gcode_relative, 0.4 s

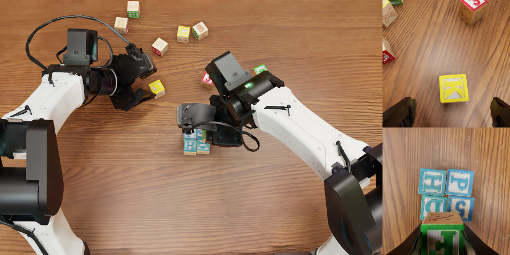R 287 -22 77, -1 34 -94, 100 1 0, 29. L 414 123 67, 28 -65 -71, -92 -40 0, 58. Camera 33 25 893, 31 -1 -95, -2 -100 0

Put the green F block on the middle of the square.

T1 G91 G1 X0.1 Y3.9 Z-5.5 A0.0 B0.0 C0.0 S17.1
T2 G91 G1 X0.0 Y0.0 Z0.0 A0.0 B0.0 C0.0 S58.9
